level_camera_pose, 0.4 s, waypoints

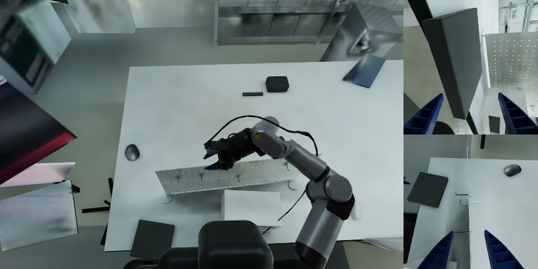R 28 895 352, -67 74 -8, -11 1 99, 40. L -251 1244 -22, 26 27 93, 13 -96 25, 70. Camera 1303, 0 88 47, 100 -1 0
R507724338433574492489501599040 L437811244526527593513404525070

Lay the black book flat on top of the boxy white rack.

R508723339433574493489500599041 L437813245522527594509404525069
